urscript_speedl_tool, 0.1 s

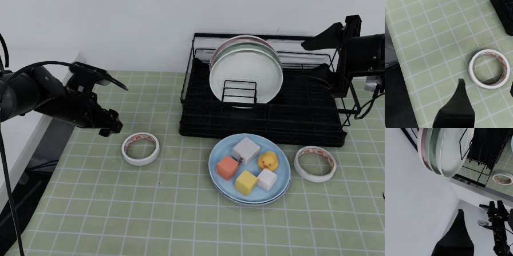R 195 351 466, -71 46 52, -30 47 -83, 59. L -208 490 456, 23 86 45, 88 1 -47, 60. Camera 615, -3 75 66, 100 4 0

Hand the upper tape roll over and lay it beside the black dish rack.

speedl(in_tool([0.000, 0.000, 0.000, 0.00, 0.00, 0.00]), a=5) # right
rq_move(103) # right
speedl(in_tool([0.000, 0.000, 0.000, 0.00, 0.00, 0.00]), a=5) # left
rq_move(101) # left
